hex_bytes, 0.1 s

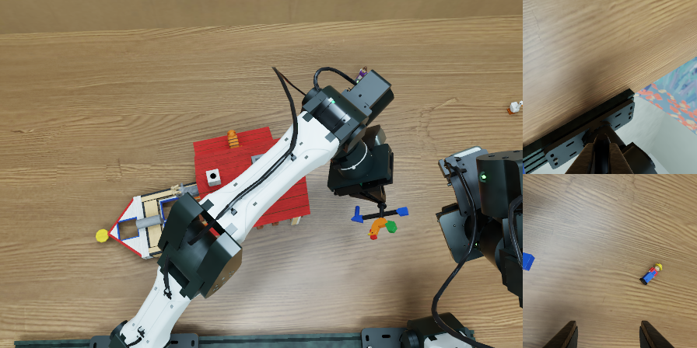R 292 600 160, 16 87 47, 91 -31 27, 34. L 205 723 220, 56 75 -35, 80 -60 1, 8. Camera 906, 0 94 34, 100 0 0

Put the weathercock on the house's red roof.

7F87A780680481568BA2E7E38327CF7837C488AFFF
